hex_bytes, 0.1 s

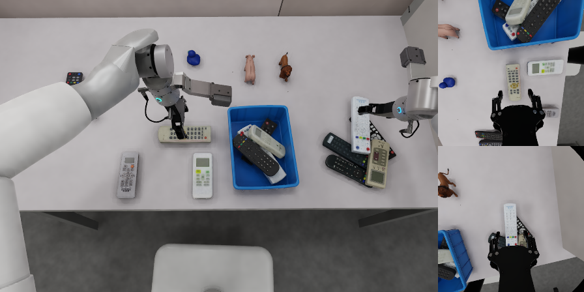R 446 726 383, 7 92 37, 99 -2 -14, 67. L -68 746 357, 17 99 0, 0 0 -100, 71. Camera 849, 3 93 36, 100 -3 0

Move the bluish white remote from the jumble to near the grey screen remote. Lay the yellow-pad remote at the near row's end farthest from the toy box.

7F97FD80E7F67FB7FC13F7FC80180F800800800000
